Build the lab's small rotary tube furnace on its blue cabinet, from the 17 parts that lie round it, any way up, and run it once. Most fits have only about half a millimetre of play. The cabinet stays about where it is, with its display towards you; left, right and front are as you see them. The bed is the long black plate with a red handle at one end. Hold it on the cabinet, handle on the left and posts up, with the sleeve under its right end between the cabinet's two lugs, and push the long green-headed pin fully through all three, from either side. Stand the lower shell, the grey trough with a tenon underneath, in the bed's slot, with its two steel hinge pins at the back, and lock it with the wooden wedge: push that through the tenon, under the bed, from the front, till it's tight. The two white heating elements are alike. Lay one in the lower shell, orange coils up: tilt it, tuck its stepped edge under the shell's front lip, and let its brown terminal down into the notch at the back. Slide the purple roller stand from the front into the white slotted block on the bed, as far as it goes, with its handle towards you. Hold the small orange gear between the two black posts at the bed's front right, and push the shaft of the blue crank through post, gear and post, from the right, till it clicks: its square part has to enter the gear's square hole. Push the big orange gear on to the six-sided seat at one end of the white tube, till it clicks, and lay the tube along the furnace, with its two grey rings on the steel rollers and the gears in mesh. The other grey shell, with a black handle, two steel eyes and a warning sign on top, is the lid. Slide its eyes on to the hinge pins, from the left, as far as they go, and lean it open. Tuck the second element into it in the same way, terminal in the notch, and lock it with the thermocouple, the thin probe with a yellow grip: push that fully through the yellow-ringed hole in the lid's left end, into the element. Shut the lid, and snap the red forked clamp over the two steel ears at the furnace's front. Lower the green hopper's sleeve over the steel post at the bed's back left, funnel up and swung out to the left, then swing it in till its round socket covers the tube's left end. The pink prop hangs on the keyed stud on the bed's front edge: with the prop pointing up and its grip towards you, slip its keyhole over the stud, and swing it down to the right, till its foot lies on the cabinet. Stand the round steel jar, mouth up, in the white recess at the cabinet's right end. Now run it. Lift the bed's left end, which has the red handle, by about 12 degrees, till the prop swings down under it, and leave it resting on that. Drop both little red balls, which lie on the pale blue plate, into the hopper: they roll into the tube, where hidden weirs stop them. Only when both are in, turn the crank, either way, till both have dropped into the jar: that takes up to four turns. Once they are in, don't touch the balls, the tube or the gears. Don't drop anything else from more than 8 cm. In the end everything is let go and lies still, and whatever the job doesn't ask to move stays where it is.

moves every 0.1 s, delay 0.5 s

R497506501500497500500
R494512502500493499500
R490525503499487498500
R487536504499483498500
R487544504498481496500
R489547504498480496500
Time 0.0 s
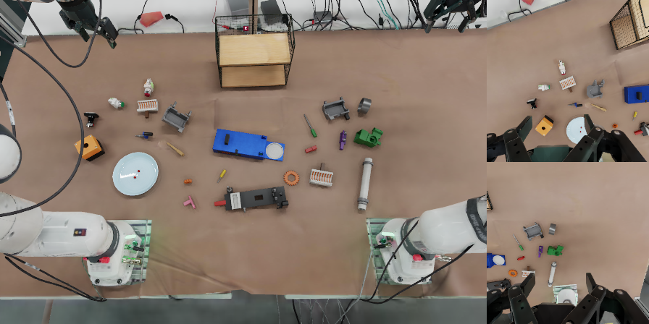C570 R642654401507598479600492495083e640596298 L388665410495600499596504472083e380593292

R492543504498481496500
R493542504498481496500
R493542505498480495500
R493539505499481495500
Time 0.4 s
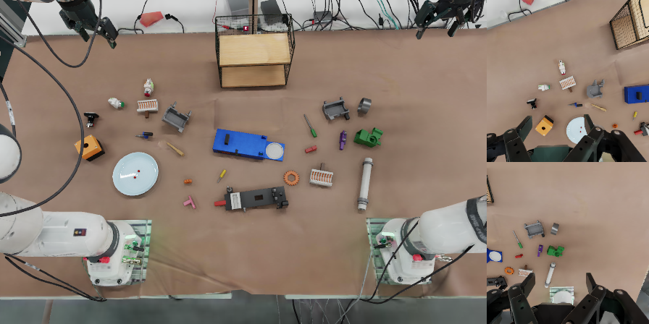C570 R639661401509597479600492506083e639596298 L388665410495600499596504472083e380593292

R492541505498481496500
R492542504498481496500
R494539504498482496500
R493541505497481496500
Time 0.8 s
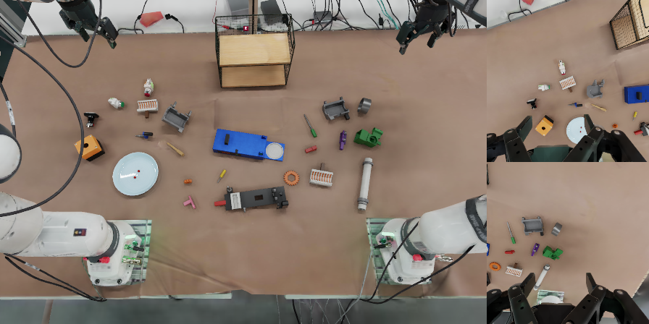C570 R635675402515597479597491524083e638597300 L388665410495600499596504472083e380593292

R493542506497481496500
R493540506497481496500
R492542506496481496500
R492543506496481496500
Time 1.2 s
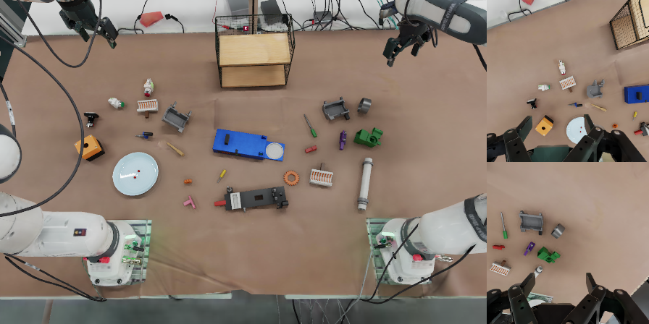C570 R631687403521596480590489541083e636598303 L388665410495600499596504472083e380593292

R492540507496482496500
R492542507496481496500
R492543507495481496500
R493540507495482496500
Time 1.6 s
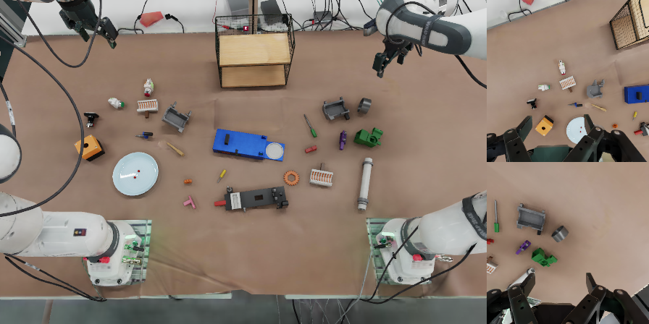C570 R628700404526594480582489557083e634600307 L388665410495600499596504472083e380593292

R493542507495482496500
R492543508495481496500
R493540509495482496500
R493541508494482496500
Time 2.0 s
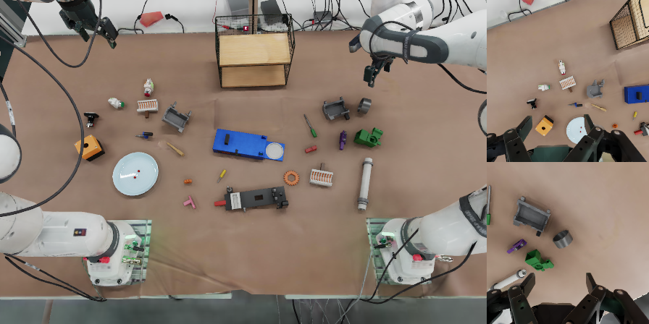C570 R625713405532593481570490570083e632604312 L388665410495600499596504472083e380593292

R495538509494483497500
R496534510495484497500
R497525511497487498500
R500520510497489498500
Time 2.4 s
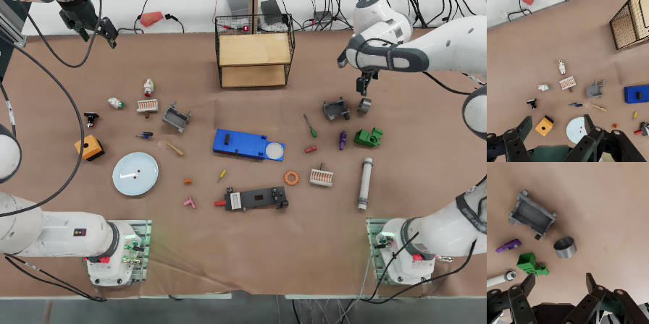C570 R622726405538591481557493582083e630609318 L388665410495600499596504472083e380593292

R503515509497490498500
R504513508498491498500
R504512508498492498500
R503508508499494498500
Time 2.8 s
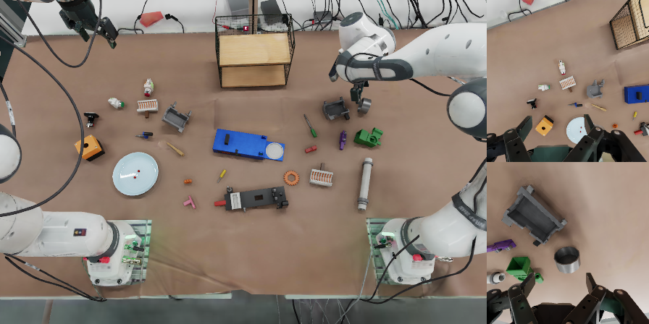C570 R620738405543588482544497590083e628614323 L388665410495600499596504472083e380593292

R503507508500495499500
R504506508501496499500
R505507507501497499500
R506508506501497499500
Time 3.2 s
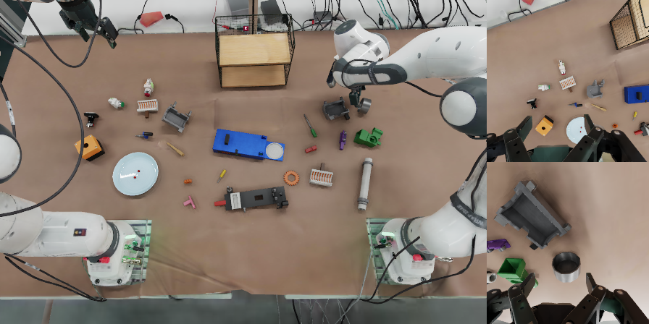C570 R621744405545587482537500593083e627617326 L388665410495600499596504472083e380593292

R507507505500497499500
R507505505
R506503506
R505501506
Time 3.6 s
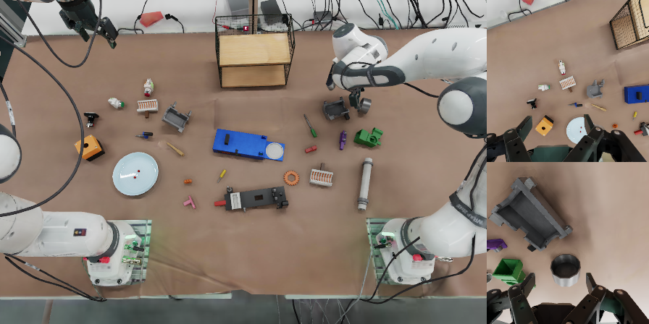C570 R621746405546587482534501594083e627619327 L388665410495600499596504472083e380593292

R505501507
R504501505
R502501504
R501501502
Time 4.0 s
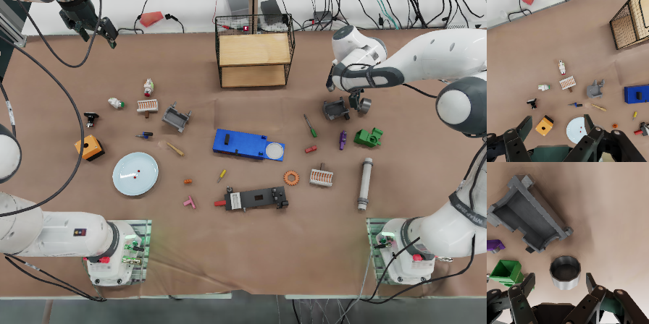C570 R622748405547587482534501594083e627619328 L388665410495600499596504472083e380593292

hold
hold
hold
hold
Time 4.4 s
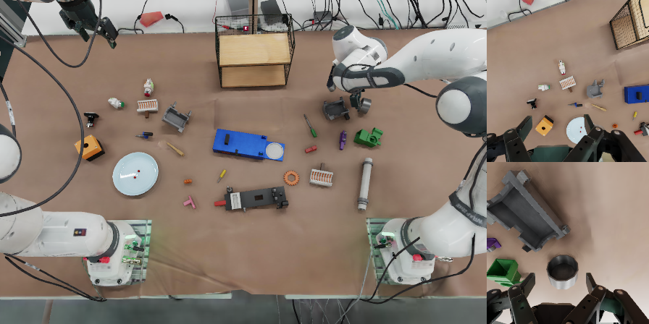C570 R623748406547587484532501595083e627619328 L388665410495600499596504472083e380593292

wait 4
R501504498
R504508496
R505510496
R506510496
R506510496
R507509495
R507508495
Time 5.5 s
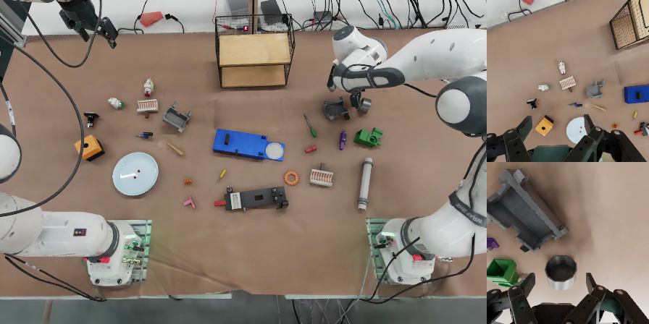C570 R623749406548586484531501595083e627620328 L388665410495600499596504472083e380593292

R507508495
R507508494
R508508494
R508508494
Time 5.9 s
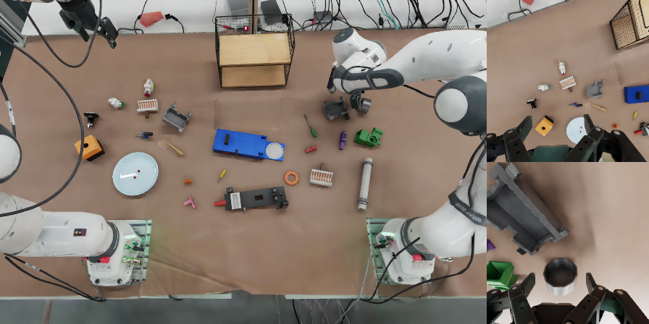C570 R624752406547586483531501595083e627621329 L388665410495600499596504472083e380593292

R508508494
R508507494
R507507494
R507505494
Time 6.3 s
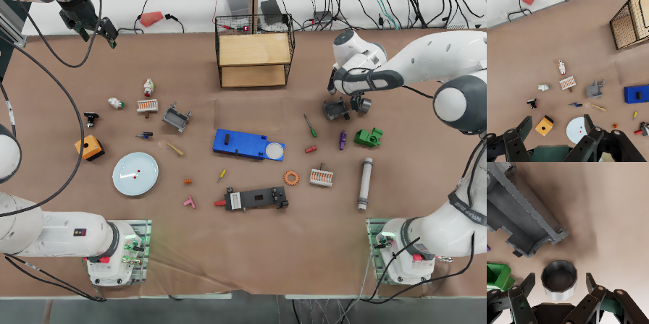C570 R625754406547587483531502595083e628622330 L388665410495600499596504472083e380593292

R506504494
R505503495
R505502495
R504501495
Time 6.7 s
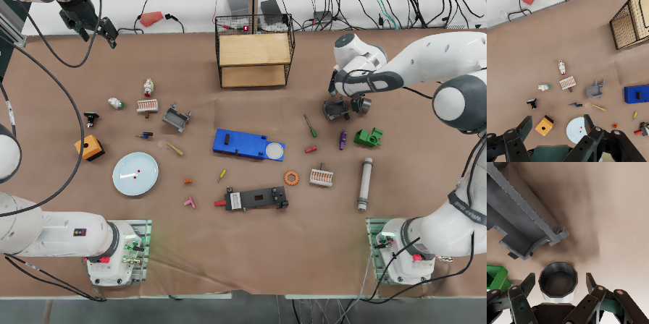C570 R627756405547587483530502595083e628623331 L388665410495600499596504472083e380593292

R504501495
R504501495502502500460
R504501495502502500460
R504500495502502499460
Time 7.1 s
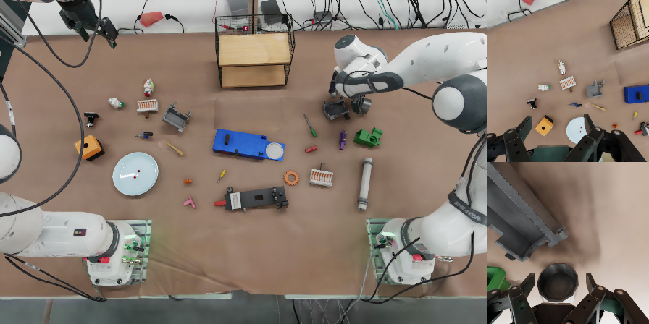C570 R627758405547587483530502595083e628623331 L388665410495600499596504472083e380593292

R503498496501502499460
R503498496501501499460
R502498496500500500460
R502498496
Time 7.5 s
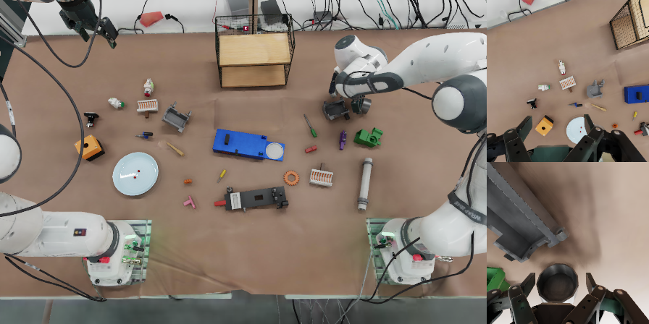C570 R627758405547587483530502595075e628623331 L388665410495600499596504472083e380593292

R501498497
R500498498
R499498499
R499498500
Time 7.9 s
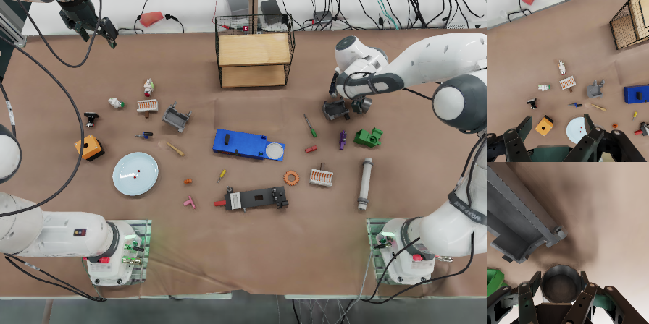C570 R628758405547587484532500595067e628623331 L388665410495600499596504472083e380593292

R499498501
R499498501
R498498501
R499498501
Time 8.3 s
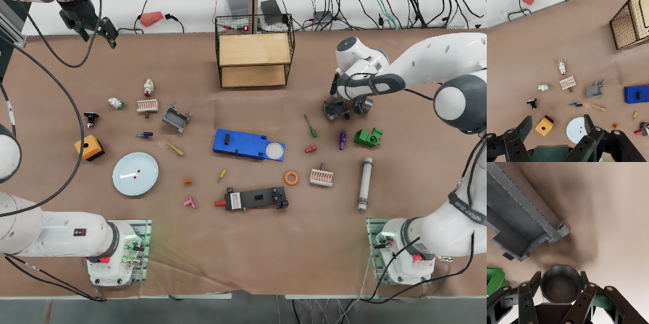C570 R629758404547587484532501595067e629622330 L388665410495600499596504472083e380593292

R499498501
R499498501
R499498501
R499498501
R499498501
R499498501
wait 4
R499490500
R499480500
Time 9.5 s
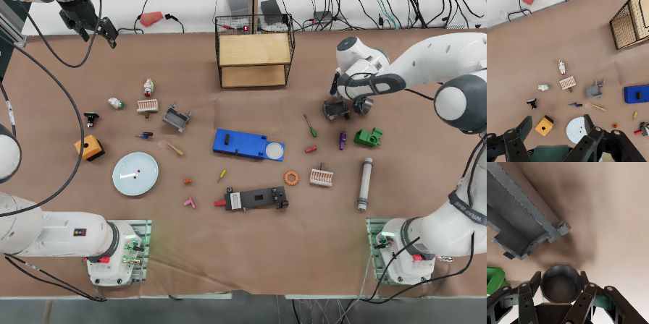C570 R629758404547587484532500595067e629622330 L388665410495600499596504472083e380593292

R492468496498499504490
R485459490496497509490
R473463482494497514490
R466471475493496516490
R464480472492496516490
R462489471492496517490
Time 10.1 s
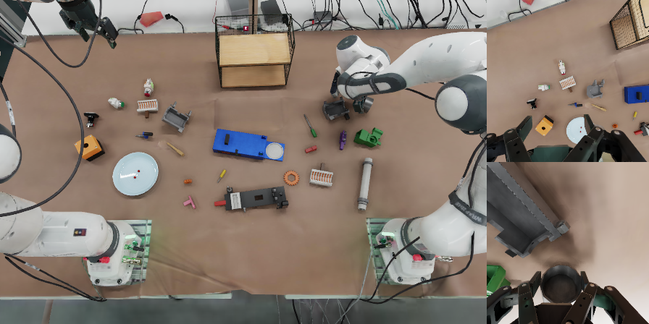C570 R628756405547587485530500595067e629621329 L388665410495600499596504472083e380593292

R460494471493496518490
R462496475494497517490
R461497477495497519490
R459497477495497520490
